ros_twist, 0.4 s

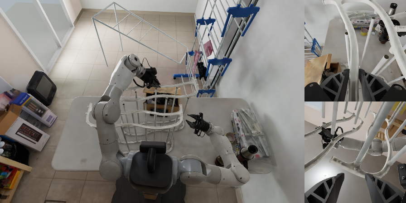R 319 -223 457, 9 83 55, -92 28 -28, 36. L 499 -16 545, -2 -70 -72, -100 1 2, 14. Camera -193 -2 1379, 56 2 -83, 6 -100 1

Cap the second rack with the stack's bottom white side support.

right_twist: {linear: {x: 0.000, y: 0.000, z: 0.000}, angular: {x: 0.00, y: 0.00, z: 0.00}}
right_gripper: {position: 0.036}
left_twist: {linear: {x: 0.009, y: 0.004, z: -0.011}, angular: {x: 0.00, y: 0.00, z: 0.00}}
left_gripper: {position: 0.000}
